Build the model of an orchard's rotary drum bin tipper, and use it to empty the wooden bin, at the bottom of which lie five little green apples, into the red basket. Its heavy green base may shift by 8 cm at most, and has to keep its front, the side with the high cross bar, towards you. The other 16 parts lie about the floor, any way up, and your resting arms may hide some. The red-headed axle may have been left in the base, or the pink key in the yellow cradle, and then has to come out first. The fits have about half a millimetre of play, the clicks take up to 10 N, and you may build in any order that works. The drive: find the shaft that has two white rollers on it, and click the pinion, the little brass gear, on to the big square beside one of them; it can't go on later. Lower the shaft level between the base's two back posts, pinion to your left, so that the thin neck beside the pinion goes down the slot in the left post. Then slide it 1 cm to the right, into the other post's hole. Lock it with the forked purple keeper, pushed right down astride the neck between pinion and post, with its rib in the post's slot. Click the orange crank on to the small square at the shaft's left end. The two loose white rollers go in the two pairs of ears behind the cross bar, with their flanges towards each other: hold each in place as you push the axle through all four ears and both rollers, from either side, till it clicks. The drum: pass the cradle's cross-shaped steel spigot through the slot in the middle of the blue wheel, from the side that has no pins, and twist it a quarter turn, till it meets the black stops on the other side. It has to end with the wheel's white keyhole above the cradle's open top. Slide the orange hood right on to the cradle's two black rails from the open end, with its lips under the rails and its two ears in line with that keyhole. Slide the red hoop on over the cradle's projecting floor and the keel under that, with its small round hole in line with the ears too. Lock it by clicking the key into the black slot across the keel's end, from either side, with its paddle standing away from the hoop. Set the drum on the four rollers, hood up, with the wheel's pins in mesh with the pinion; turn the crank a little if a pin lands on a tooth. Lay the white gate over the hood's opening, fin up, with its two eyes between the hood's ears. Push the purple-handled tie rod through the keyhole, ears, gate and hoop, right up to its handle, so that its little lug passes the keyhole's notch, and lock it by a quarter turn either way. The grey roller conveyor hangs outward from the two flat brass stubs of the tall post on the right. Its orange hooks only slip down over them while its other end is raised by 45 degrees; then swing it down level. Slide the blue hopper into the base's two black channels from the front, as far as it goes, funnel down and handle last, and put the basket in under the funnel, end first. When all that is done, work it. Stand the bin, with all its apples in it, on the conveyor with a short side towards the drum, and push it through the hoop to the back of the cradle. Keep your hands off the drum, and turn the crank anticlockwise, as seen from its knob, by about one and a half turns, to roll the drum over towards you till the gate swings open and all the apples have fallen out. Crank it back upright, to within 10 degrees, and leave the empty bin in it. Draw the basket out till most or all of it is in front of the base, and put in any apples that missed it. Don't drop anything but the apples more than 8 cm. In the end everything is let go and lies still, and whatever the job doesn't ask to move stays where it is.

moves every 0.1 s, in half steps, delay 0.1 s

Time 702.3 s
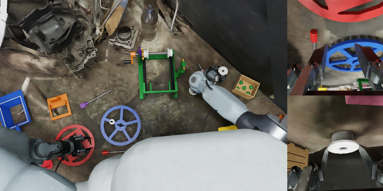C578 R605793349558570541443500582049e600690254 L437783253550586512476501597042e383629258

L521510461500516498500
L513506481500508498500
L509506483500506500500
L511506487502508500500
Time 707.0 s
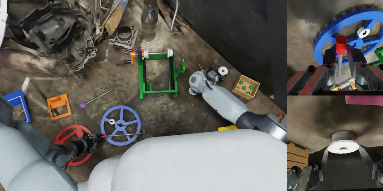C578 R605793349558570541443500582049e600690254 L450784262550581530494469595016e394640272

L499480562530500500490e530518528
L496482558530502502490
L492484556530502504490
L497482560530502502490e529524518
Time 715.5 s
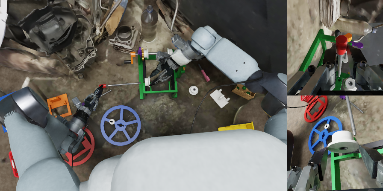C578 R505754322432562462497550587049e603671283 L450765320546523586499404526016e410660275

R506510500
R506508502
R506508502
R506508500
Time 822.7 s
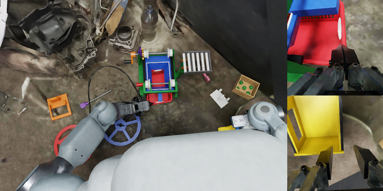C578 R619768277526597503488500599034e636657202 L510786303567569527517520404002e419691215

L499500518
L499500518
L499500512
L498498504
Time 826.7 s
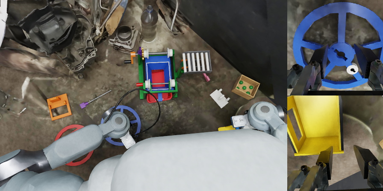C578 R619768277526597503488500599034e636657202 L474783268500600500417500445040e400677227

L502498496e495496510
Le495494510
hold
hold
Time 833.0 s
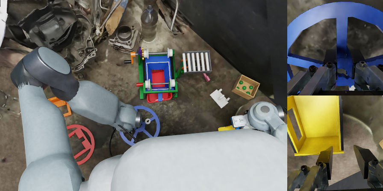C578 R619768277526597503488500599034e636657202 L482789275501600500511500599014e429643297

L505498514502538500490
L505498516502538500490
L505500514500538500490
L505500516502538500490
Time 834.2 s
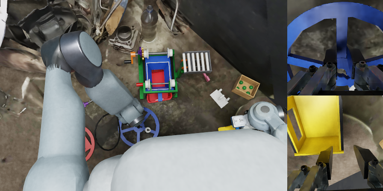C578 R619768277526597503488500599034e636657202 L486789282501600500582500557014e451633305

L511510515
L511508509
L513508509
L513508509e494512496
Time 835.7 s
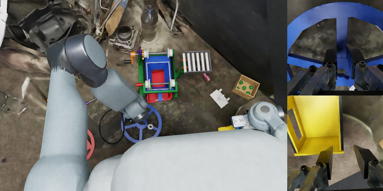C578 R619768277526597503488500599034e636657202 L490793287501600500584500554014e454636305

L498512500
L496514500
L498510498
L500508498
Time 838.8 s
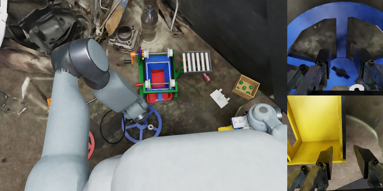C578 R621776277525597503488500599034e634660202 L490797287500600499584500554030e455639304

R506516500
R504512500
R504512500
R504514500
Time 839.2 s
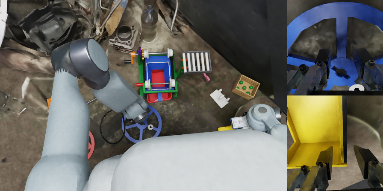C578 R622779277525597503488500599034e633662202 L490797287500600499584500554030e455639304

R504514500e488514497
R502508500500500500465e490512497
R502502500500500500465
R502500502500500498477
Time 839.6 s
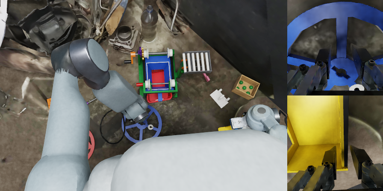C578 R622781277525597503487500599016e631663202 L490797287500600499584500554030e455639304

R502500500500500498492
R502500500500502500492
R502500500500502500492
hold
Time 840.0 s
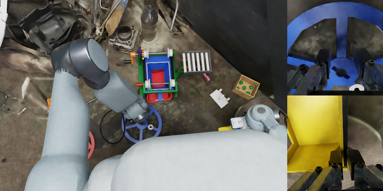C578 R622781277525597503487500599009e631663202 L490797287500600499584500554030e455639304

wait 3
L500470500
L500440500
L500452500
L502462500496488494500
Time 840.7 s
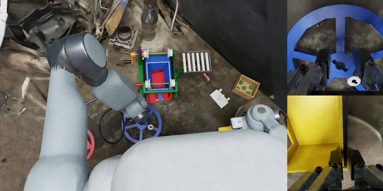C578 R622781277525597503488500599009e631663202 L490791287500600500584500554030e453634305

L502460504495476490500
L505460514495470486500
L509466509495468484500
L507468509495466484540
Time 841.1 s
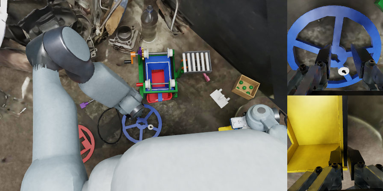C578 R622781277525597503488500599009e631663202 L490783289508600498573496568030e443628305

L509466511495468484540
L509466513495468486540
L507468513495466486537
L509468511497466484525e428498470
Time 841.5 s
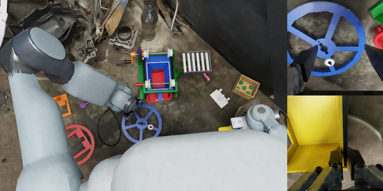C578 R622781277525597503488500599009e631663202 L491777291519598498554491584076e429626301

L507468511497466486514
R496472502 L509466509495464486500
R494444504 L509466511497464486500
R467446516501494514492 L507468511497466488500
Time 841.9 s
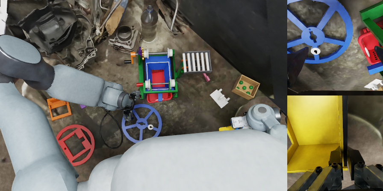C578 R622778277526597502489501599009e632662202 L492771295529596502529489595096e416625295

R442462522500492526492 L507468509497466488500
R438472525502492528492 L509466513499466488500
R440474528502492526492 L507466509497466488500
R438476525500492526492 L509466509497464488500
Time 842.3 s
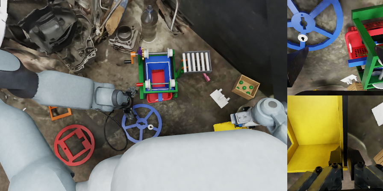C578 R613771281511599503485498599009e634659202 L492765297535593508506489599096e407626288

R436474527500494526492 L507466511497464490500
R437474531502494526492 L507466509497466490500
R436474529502492526492e505500516 L507464511497466490500
R438476527502492526492e507500519 L507464511495464492500
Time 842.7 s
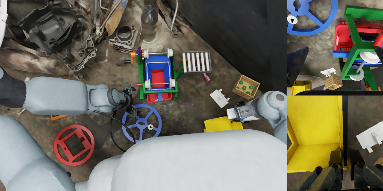C578 R598766286489599503481495598009e634661204 L493758301539590517476492597096e398627280

R442476528502494526492 L509464511497464492500
R440478526500494528492 L511464513497466492500
R438478527502494526492 L509464509495466492500
R438478527502494526492 L509462513495466492500
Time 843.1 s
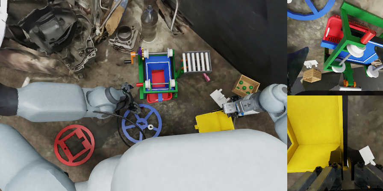C578 R586761292470595503478490597009e634662207 L493751304538589525450497587096e393629274

R434476523500492528492e502510528 L507462511493466491500
R438478525500494526492e504508532 L509462515492466493500
R442478526500494526492 L509460517492466493500
R438478525500494528492 L511460515492466493500e493518483
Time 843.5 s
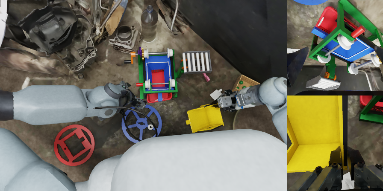C578 R573756297452588502477485596009e633665213 L494744307534589529429504571096e391631271

R436478525502494526492 L509460515492466493500e495518486
R436478525502494526492e493514534 L511460513488466493500
R436476525500492528492e497512540 L509458517488466493500
R440478526500492526492 L510458521488468493500
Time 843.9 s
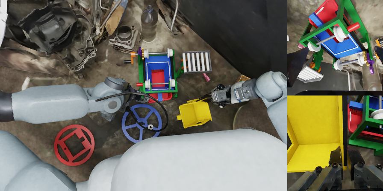C578 R561752301437578500476481595009e631670217 L494738309530590530415511552096e390633269

R438478525500494526492 L510458521488468493500
R434476523500494528492 L508456525486468493500
R438476525502494528492e487516541 L508456523484470493500
R438478527502496524492e493508544 L506454529484470493500
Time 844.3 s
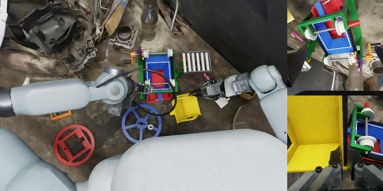C578 R546746307422562496476475594009e626676226 L495730312527593526405520525096e392632271

R440480526501496518492 L504454528483470493500
R436476525499498510492 L504454528481472491500
R434474525 L504456530481474491500
R434470525e491506535 L502456530479476490500
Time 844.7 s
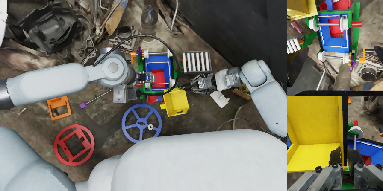C578 R536743312416555495477473594009e624678232 L496722314527595518404527504096e393630273

R432468525e491504539 L504454530477476490500e504498506
R434470523 L500472526486486493500e502502502
R432472523 L501490516
R434472521
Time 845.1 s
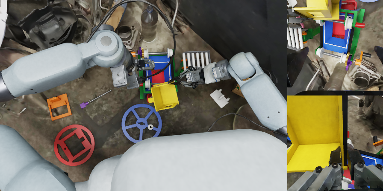C578 R522738317417555495477473594009e620681240 L497715319531595508406532486096e393629274

R446474518
R457478515e492500527
R473486508e500494520
R478488504
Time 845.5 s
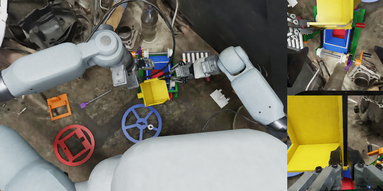C578 R513735321416554495477473593009e616683245 L497715319531595508407532485096e393629274

R478488504
R475486508
R477488506
R482490505
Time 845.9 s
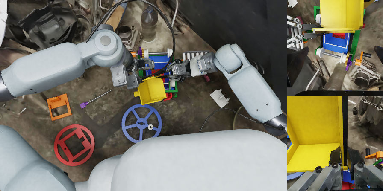C578 R510734323416555495477473593009e615683247 L497715319532595508407532485096e393629274

R482490503
R484490505e501496514
R482490505e501494514
R490494501
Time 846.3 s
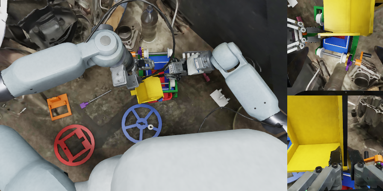C578 R507732324416554495477473593009e614683249 L497715319532595508407532485096e393629274

R496496500
R496496500
R496496500
R496496498
R496496498
R496496498
R496496498
R496496498
R496496498
hold
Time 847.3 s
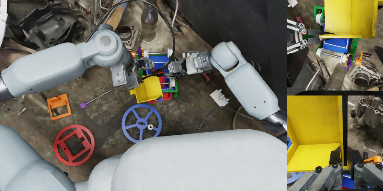C578 R506732324416554495477473593009e614683250 L497715319532595508407532485096e393629274

hold
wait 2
L506522502
L512538503
L510542501498500502500
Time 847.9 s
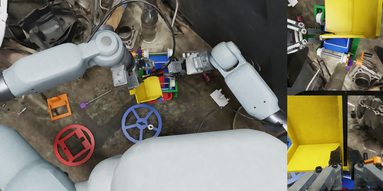C578 R506732324416554495477473593009e614683250 L498717320532594508407533486096e394630275

L508534503
L508528505
L506524500
L506518500
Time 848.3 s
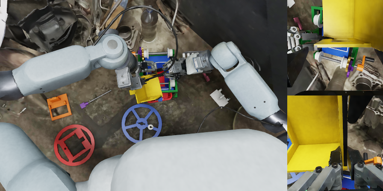C578 R506732324416554495477473593009e614683250 L499723320531595508406532485096e396633276

L504516502
L504512502
L502512502
L504514502
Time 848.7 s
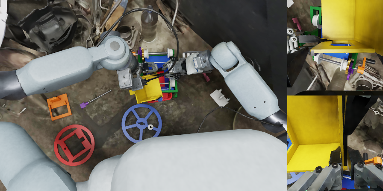C578 R506732324416554495477473593009e614683250 L500726320531595507406532485096e397634277

L504514502
L502508500500500502460
L502502500502500502460
L500500500502500500460
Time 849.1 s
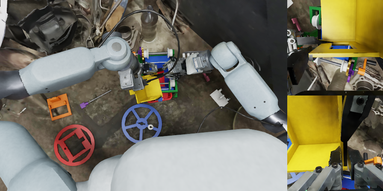C578 R506732324416554495477473593009e614683250 L501728320531595507406532485087e398635278

L502500500500502500460
L502500500500502500460
L502500500500500500460
hold
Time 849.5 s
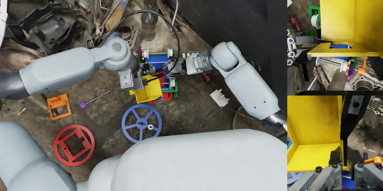C578 R506732324416554495477473593009e614683250 L501728320531595508406532486068e398635278

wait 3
R500500500500500500527
R500500500500500500527
R502502500500500500521
R504502500500500500506
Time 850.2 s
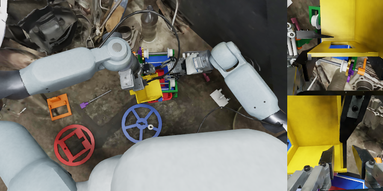C578 R506731324416554495477472593031e614683250 L501728320531595508406532485068e398635278

R522492502
R540480503
R554474506
R552472508
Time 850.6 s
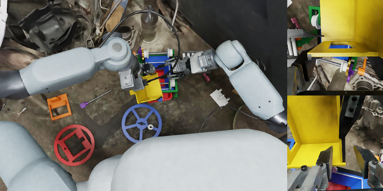C578 R509729324415553495477473593034e616681250 L501728320531595508406532485068e398635278

R546482524 L488500475496488500490
R541488539e518474529 L478502450492476501490
R538492553e513474541 L475508434488472501490
R538498557 L479508434486472499490
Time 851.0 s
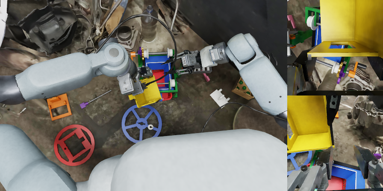C578 R518723329415553494477472593034e621677252 L498729315529595508409530473068e395636274

R534498555 L475514436486472501490
R534496557 L477518438488470501490
R521500536e508478531 L479522436486470499490
R509504515e517476517 L479528436484470499490
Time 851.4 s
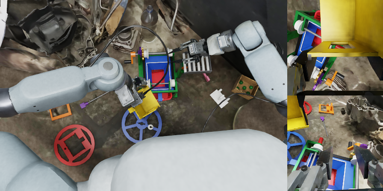C578 R524722339415553495477472593034e620674259 L493732303527596506417527451068e390637267

R508508501 L478532442486468501490
R506504500 L480536446486468501490e487526461
R506504502 L482540448486468501490e489528461
R504504502e512484507 L484544453486466501490
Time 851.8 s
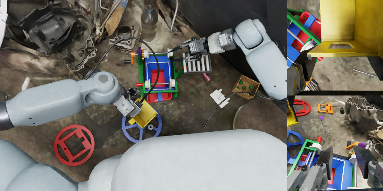C578 R524722340415553494477472593034e622672261 L488739292526597503431520430068e387641260

R504504502e513480509 L487546459486468499490
R508504501 L487550463486468499490
R504504500 L484554471486466501490
R504502502 L486558473486466503490
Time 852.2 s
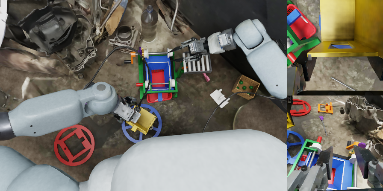C578 R524722340415553495477472593034e624669262 L485748285526597500450513414068e386646254

R504502502 L488562479486466503490
R504502502 L491564483486468501490e510542473
R504502502e510484507 L493540491492480501490e506530476
R504502502e511482509 L496536494492482501490
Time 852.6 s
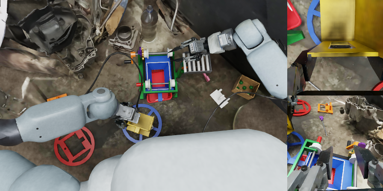C578 R524722340415553495477472593034e624669262 L483759281525597497470504405068e388653250

R506504500 L500538498492482499490
R504504500 L496540496492482499490
R502502500 L494526498496488502490
R502502500 L500522498
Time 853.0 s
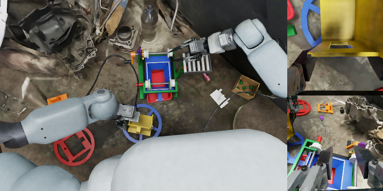C578 R525722340416553495477472593034e625667263 L483766280525597495482500402068e389657248

R504502500 L504520498
R504502500 L500520498
L500518498
Re506488506 L500518496
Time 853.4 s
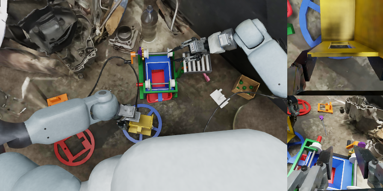C578 R525722340416553495477472593034e625667263 L483770280525597495483499401068e391659248

Re508488507 L502516496
L502516496
L500512498e505512490
L500506496e501508490
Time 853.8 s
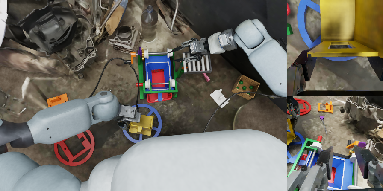C578 R525722340416554495477473593034e626666264 L484772280525597495483499401068e392660248

L500502496
hold
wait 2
L502500498498498498490
L502504498
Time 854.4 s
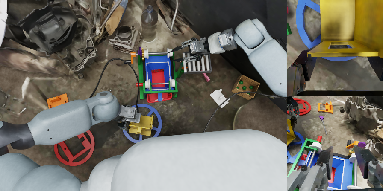C578 R525722340416554495477472593034e626666264 L484773280525597495483499401068e392661247

L498510500
L498510500
L500508500
L502508500
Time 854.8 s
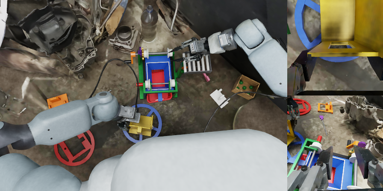C578 R525722340416554495477472593034e626666264 L484774280525597495484499401068e392662247

L500508498
L500508498
L500508498
L500508498
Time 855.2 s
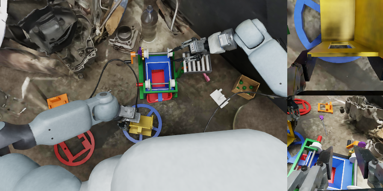C578 R525722340416554495477472593034e626666264 L484776280526597495484499401068e393662247

L500510498
L500510500
L500508500
L500512498e505512490
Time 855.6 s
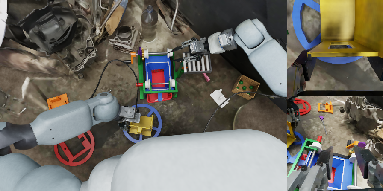C578 R525722340416554495477472593034e626666264 L484777280526597495484499401068e393663247

L500516498e507514488
L500512498
L500508500
L500506500
